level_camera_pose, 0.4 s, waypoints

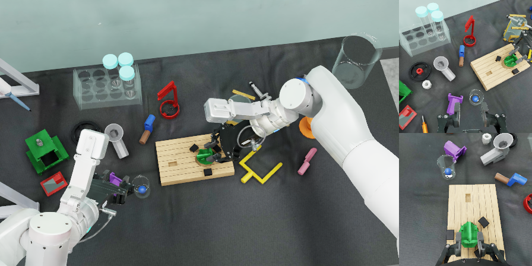R 29 1020 455, -69 71 -12, -16 0 99, 25. L -167 913 346, 22 70 68, 95 -1 -30, 34. Camera 1083, 0 90 44, 100 0 0
R507755364431571488484500599025 L458728336522570568595499470034

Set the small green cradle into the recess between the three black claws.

R507755364431571488484500599000 L457728336520570568596500472034
